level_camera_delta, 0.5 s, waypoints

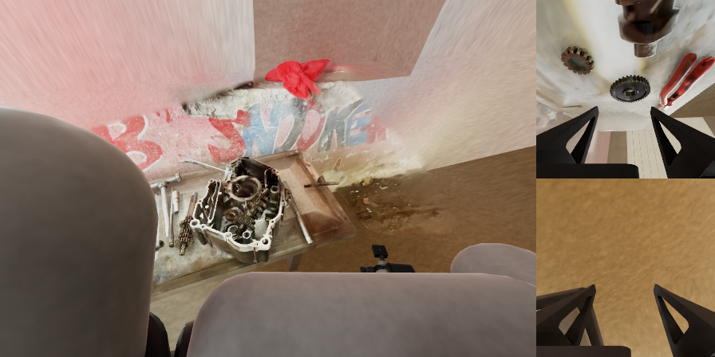R 419 784 223, 20 95 24, 98 -17 -14, 89. L -628 457 188, -41 90 -15, 28 -3 -96, 81. Base. Camera 516, 0 72 69, 100 0 0

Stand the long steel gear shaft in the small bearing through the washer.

R500500500 L558440523497464488455 B500500500
